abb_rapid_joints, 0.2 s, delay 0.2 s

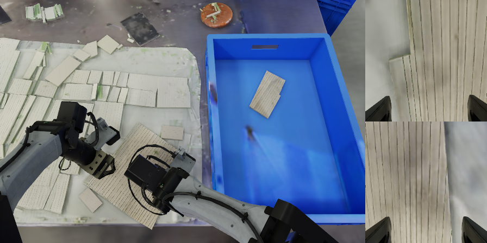R joints 55 96 56 -36 11 87, 217 6 47, 30 9 -95, -51 -83 -24, 63. L joints -4 95 57 -50 15 31, 277 188 48, 2 -25 -97, -58 -79 20, 69. Camera 53 -40 810, 42 -1 -91, -2 -100 0
T_ROB_R: MoveAbsJ [55.3,96.1,56.5,-36.2,11.1,86.9], vmax, fine, tool0;
T_ROB_R: g_MoveTo 63.2;
T_ROB_L: MoveAbsJ [-4.1,95.2,56.7,-49.7,14.6,30.8], vmax, fine, tool0;
T_ROB_L: g_MoveTo 69.4;

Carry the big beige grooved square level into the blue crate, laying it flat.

T_ROB_R: MoveAbsJ [55.4,97.7,54.0,-31.7,11.5,86.5], vmax, fine, tool0;
T_ROB_R: g_MoveTo 62.2;
T_ROB_L: MoveAbsJ [-3.8,97.7,55.6,-46.3,14.6,31.1], vmax, fine, tool0;
T_ROB_L: g_MoveTo 70.4;
